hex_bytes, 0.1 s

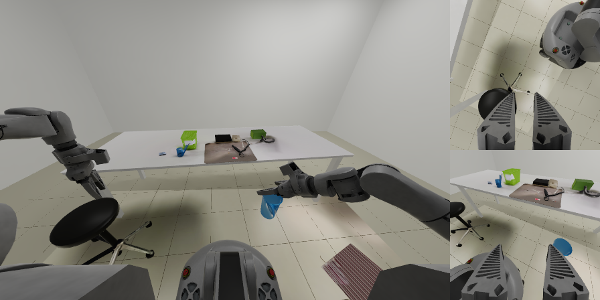R 225 495 467, -36 71 61, 86 0 51, 118. L -587 468 415, 0 100 0, 47 0 -89, 50. Base. Camera 609, 0 50 87, 100 0 0

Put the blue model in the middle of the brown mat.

80080080080080080003B8008008008008008009708407F9800
